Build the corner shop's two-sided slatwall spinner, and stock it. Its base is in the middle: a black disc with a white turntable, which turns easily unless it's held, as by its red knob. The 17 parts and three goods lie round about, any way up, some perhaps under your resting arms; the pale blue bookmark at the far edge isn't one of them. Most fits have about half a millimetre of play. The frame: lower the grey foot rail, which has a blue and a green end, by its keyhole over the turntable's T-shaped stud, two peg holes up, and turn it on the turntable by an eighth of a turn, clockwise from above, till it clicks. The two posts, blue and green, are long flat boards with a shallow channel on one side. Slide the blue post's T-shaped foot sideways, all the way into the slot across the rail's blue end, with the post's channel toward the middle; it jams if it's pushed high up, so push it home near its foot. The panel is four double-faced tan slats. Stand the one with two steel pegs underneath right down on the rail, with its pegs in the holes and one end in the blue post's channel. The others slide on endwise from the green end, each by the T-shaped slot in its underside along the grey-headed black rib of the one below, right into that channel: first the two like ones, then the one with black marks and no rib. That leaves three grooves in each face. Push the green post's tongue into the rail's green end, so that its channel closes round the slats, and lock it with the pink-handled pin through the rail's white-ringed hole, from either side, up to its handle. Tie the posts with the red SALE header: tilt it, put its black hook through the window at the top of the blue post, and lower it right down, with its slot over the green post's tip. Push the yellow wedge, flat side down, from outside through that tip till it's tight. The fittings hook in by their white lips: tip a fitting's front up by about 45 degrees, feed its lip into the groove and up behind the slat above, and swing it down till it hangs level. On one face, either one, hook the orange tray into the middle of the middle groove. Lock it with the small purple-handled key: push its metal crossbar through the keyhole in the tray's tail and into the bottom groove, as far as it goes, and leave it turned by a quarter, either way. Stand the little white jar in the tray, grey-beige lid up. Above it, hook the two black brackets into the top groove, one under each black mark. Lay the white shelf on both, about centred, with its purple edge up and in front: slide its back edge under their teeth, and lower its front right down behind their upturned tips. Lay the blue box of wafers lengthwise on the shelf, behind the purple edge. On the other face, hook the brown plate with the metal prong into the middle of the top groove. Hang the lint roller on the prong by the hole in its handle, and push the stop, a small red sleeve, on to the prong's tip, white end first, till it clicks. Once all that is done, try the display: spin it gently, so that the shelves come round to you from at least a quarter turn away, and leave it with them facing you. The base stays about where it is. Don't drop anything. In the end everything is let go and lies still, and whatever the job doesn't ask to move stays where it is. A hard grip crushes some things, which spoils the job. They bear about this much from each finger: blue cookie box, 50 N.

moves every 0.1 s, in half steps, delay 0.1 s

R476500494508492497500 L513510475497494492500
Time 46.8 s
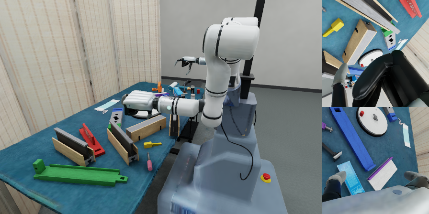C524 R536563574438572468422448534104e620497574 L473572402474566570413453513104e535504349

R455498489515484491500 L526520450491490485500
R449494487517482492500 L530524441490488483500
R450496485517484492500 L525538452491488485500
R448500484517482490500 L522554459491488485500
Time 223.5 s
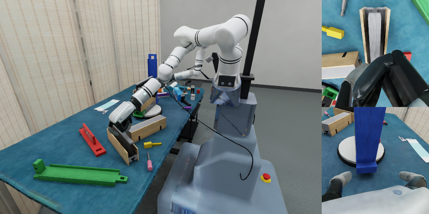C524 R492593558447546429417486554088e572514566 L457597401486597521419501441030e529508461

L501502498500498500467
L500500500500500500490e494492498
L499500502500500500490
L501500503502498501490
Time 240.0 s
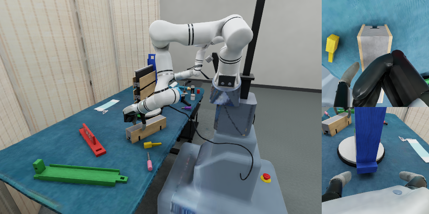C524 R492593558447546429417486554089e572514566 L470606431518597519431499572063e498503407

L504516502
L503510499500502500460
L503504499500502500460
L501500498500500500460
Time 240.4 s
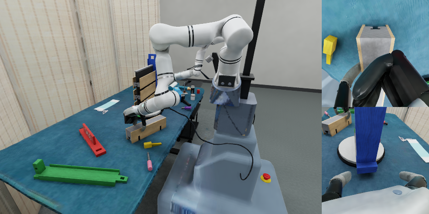C524 R492593558447546429417486554089e572514566 L470609431518597519431499573049e498505407

L501500498500500500460
L500500500500500500460
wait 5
L500478500
L500456500
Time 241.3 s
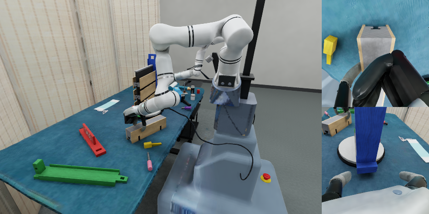C524 R492593558447546429417486554089e572514566 L471608431519596519431499573049e498504407

L495440502
L495440502
L496464500
L496486500
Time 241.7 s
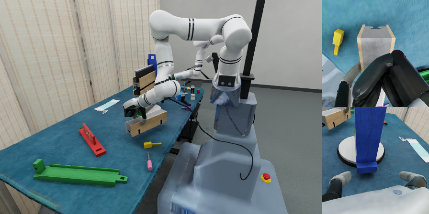C524 R492593558447546429417486554089e572514566 L471599431518597519431499573049e498496408

hold
L497496501
L497496501
L497496501
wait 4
L490456498500494500490
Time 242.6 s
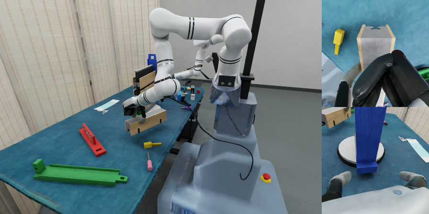C524 R492593558447546429417486554089e572514566 L471598430518597519431499573049e498493409

L483412495500488500490
L465394491499484502490
L461400485500482500490
L453402484499480502490
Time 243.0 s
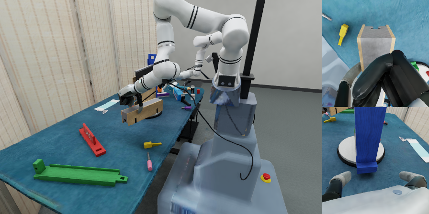C524 R492593558447546429417486554089e572514566 L466581430517596521425499566049e502478410

L450406485497480501490
L447406492497478501490
L444406493497476501490e564414497
L448404504499474502490e571422498
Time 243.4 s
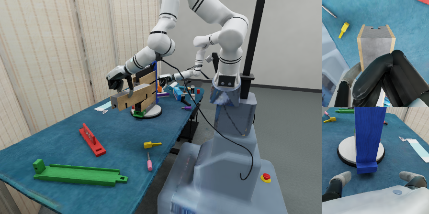C524 R492593558447546429417486554089e572514566 L456561428514596523415499553049e512458412

L450402511499472502490
L465416531499476502490
L479430539499478502490
L497464533500488500490
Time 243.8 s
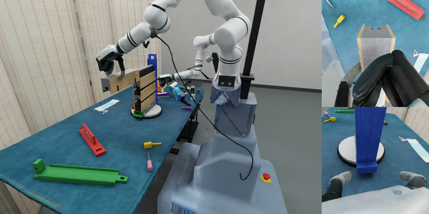C524 R492593558447546429417486554089e572514566 L447543432508596526407498537049e526446415

L501490518
L506506507
L505504509
L506502511
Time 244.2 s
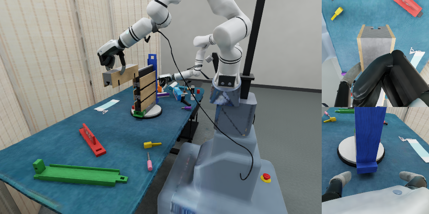C524 R492593558447546429417486554089e572514566 L448539437507596526406498534049e530444419

L506502511
L504502506
hold
L500502496
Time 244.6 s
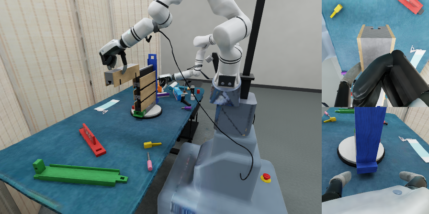C524 R492593558447546429417486554089e572514566 L449539439507596526406498534049e531444421

L499502497
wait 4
L498502499
L499502497499500497490
L501502503
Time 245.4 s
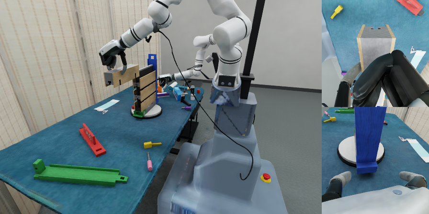C524 R492593558447546429417486554089e572514566 L448540438508596525406499534049e531444421

L503498508
L503500512
L504502511
L505502509
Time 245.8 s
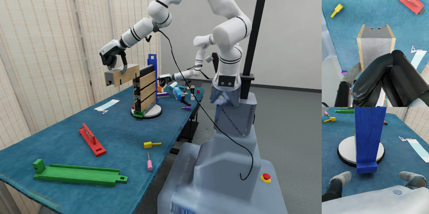C524 R492593558447546429417486554089e572514566 L449540440508596525406499534049e531444422

L505500509
L504502506
hold
hold
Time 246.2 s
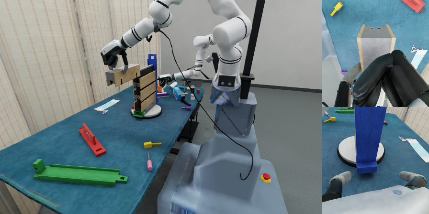C524 R492593558447546429417486554089e572514566 L449540441508596525406499533049e532444423

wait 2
L503500508
L505500513
L506500516
L507500514
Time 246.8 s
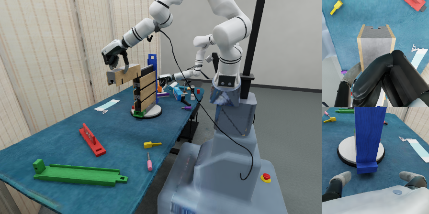C524 R492593558447546429417486554089e572514566 L450540443508596525406499534049e533444425

L505502513
L505502513
L504500511
L503500503
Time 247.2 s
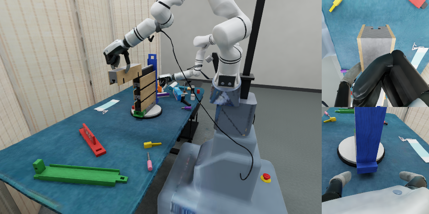C524 R492593558447546429417486554089e572514566 L451540446508596525406499534049e534444428

hold
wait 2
L509502524
L517502547
L522500560
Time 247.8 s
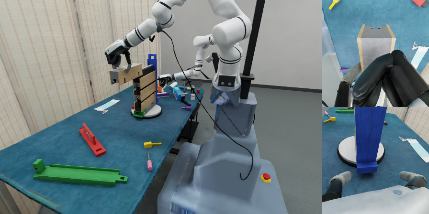C524 R492593558447546429417486554089e572514566 L452540449508596526406499533049e536445431

L521500557
L521500557
L521500557
L522500560
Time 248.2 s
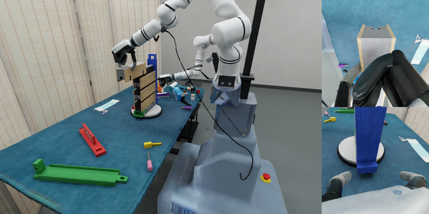C524 R492593558447546429417486554089e572514566 L457540461508596526406499533049e543447440

L522500560
L522500560
L521500557
L521500557
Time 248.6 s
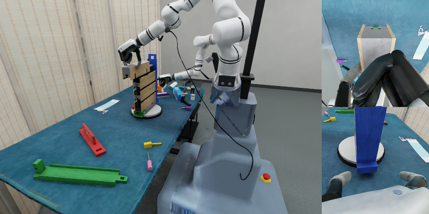C524 R492593558447546429417486554089e572514566 L461540472508596526406499533049e550450448

L522500560
L521500557
L518500549
L515502537
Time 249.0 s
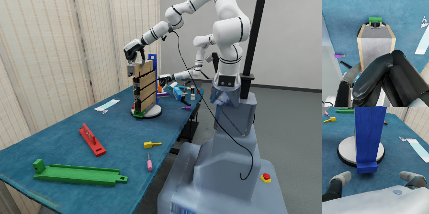C524 R492593558447546429417486554089e572514566 L465540483508596525406499533049e557454453

L511500531
L509500525
L508500521
L508500517
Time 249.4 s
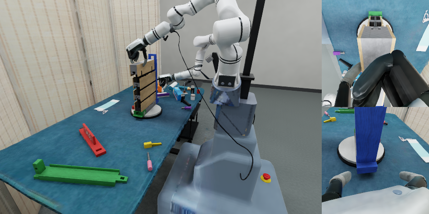C524 R492593558447546429417486554089e572514566 L467540489508596525406499533049e560456455

L506500516
L506500516
L506502516
L506500516
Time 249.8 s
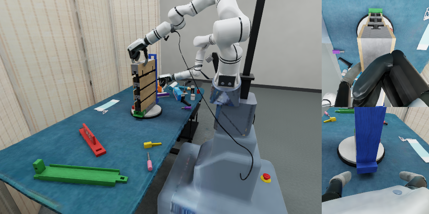C524 R492593558447546429417486554089e572514566 L468540492508596525406499533049e561457456

L504500511
L502500505
L502500505
L503500503
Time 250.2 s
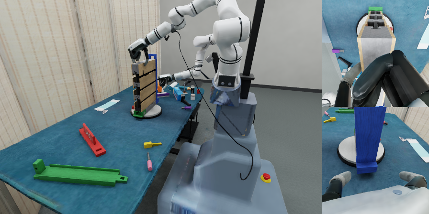C524 R492593558447546429417486554089e572514566 L469540493508596525406499533049e562458457

L503500503
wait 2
L501500503500500500524
L500500500500500500524
L500500500500500500519
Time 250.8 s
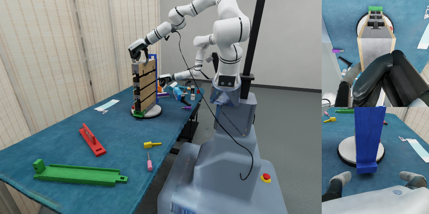C524 R492593558447546429417486554089e572514566 L469540494508596525406499533054e562458457

L498500495500498500506
L498502495
L498502495
L498502495
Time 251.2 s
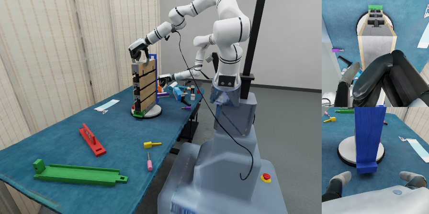C524 R492593558447546429417486554089e572514566 L469540494508596526406499533061e562458457

L499500497
hold
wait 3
L497472492
L496444485
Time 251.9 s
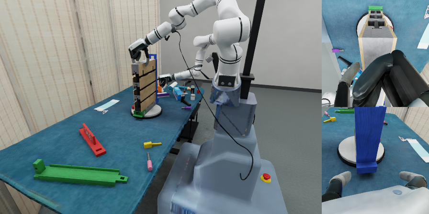C524 R492593558447546429417486554089e572514566 L469539493508596525406499533061e561457456

L489426500503508497500
L486428512503514493500
L476452516513516484500
L473476517520520478500
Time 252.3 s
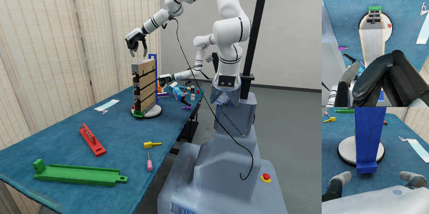C524 R492593558447546429417486554089e572514566 L466526493513596526408502540061e554448445

L470498500530508480506
L466506492537498485506
L463514475534490491506
L457508468537482496506
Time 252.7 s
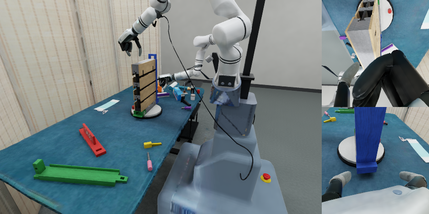C524 R492593558447546429417486554089e572514566 L460526492526586544411504545063e535444428

L452506460532478501506
L449504452526476505505
L466500468517484505500
L468502464513484506505
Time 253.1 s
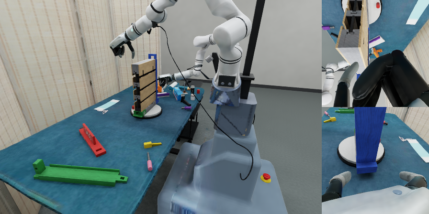C524 R492593558447546429417486554089e572514566 L450528485517575564405495531066e528446422

L459502454515480506505
L460506450513480506500
L465506450511480505505
L462504447512480507505
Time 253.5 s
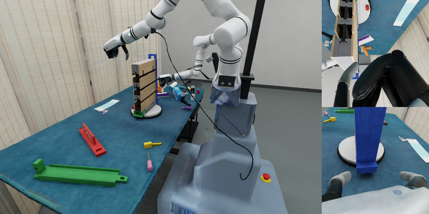C524 R492593558447546429417486554089e572514566 L443528476505569572402489517068e525448422

L459506439510478507500
L464508437508478508505
L466508437508478508505
L467510436506478507500
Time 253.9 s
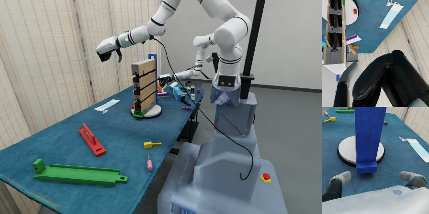C524 R492593558447546429417486554089e572514566 L435529464490563577401483501069e522450422

L479506458505486504500
L483508458503486503500
L478510445504482506500
L473512432504478506500
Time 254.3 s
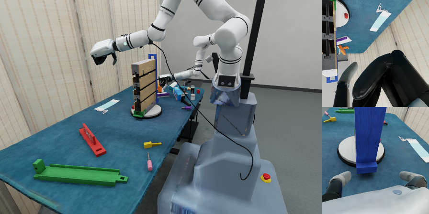C524 R492593558447546429417486554089e572514566 L430531454478560577403480488070e519453422

L482508455501486503500
L486508457501486503505e487510490
L483510443502482505505e483516488
L483514429502478505500
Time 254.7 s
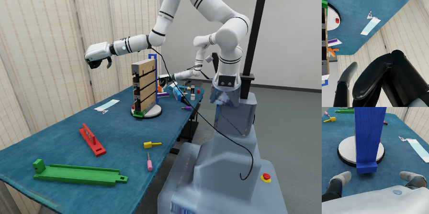C524 R492593558447546429417486554089e572514566 L426533442467558575406477476071e516456422

L490510458501486503500
L490512457501486503500
L488514442501482503500
L487518429501480503500
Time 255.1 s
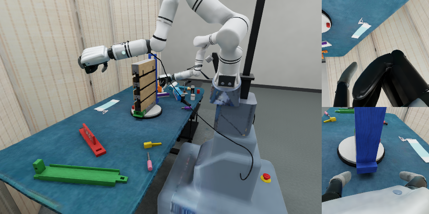C524 R492593558447546429417486554089e572514566 L423535432457556570410476464071e513460421

L491508455500488504500
L496512455499486502505
L496516444499482502505
L495522430499478502500
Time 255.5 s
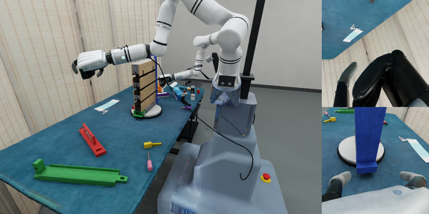C524 R492593558447546429417486554089e572514566 L422538420448555565415475454072e510463421

L496514455499486502500
L499514456497488501500e488514486
L499518443497482501500e486518483
L501524431500478500500
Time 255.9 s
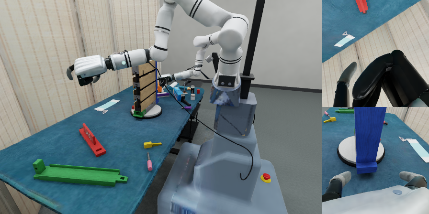C524 R492593558447546429417486554089e572514566 L421542409440556558421473444072e507467420

L500516461500488500500
L504518460500488500500
L506524446498482499500
L510532432499478497500
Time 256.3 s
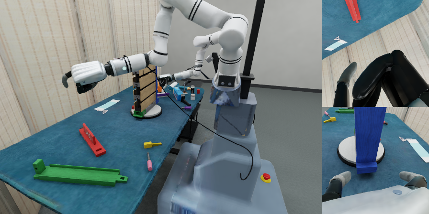C524 R492593558447546429417486554089e572514566 L422546398434556550428473435072e505471418

L504518460498488499500
L508522462499486497500
L512530451499482497500
L518540438500480496500
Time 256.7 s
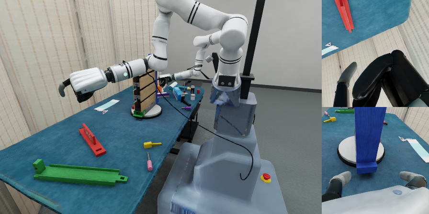C524 R492593558447546429417486554089e572514566 L423551388429557541437473427072e503475418

L510526461500488496500
L513526464500486496500
L517534455498482495500
L524546445499478493500
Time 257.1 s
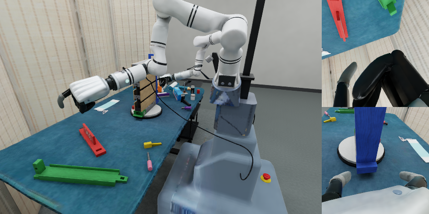C524 R492593558447546429417486554089e572514566 L426557378427560532445475421072e502479417

L514528467500486496500
L516530472501488494500e494514484
L522540464501484492500e493520482
L529548454501478492500
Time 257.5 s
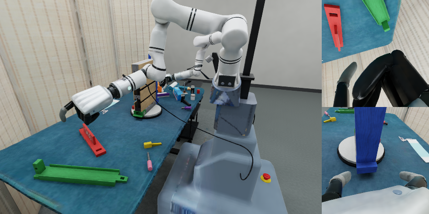C524 R492593558447546429417486554089e572514566 L430565370426564523453476415072e500483416

L516532472501486494500
L520536478503488493500
L527546472502484490500
L536560468503480488500
